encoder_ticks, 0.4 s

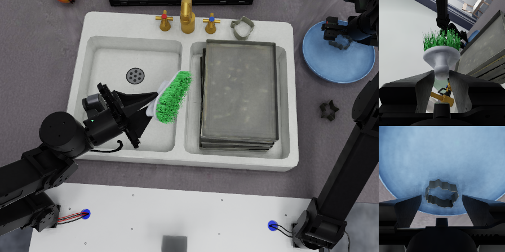R joints -17 135 118 -50 -4 -10, 534 -429 36, 35 -2 -94, 7 100 0, 74. L joints -39 59 16 47 17 -117, 232 52 214, 55 -83 4, -36 -28 -89, 23. Camera -14 -32 816, 31 2 -95, 7 -100 1
1850,3586,3386,1478,2003,1940,74,1606,2720,2227,2580,2243,717,23

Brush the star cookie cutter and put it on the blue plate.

1846,3445,3243,1462,2005,1929,74,1606,2720,2227,2580,2243,717,0
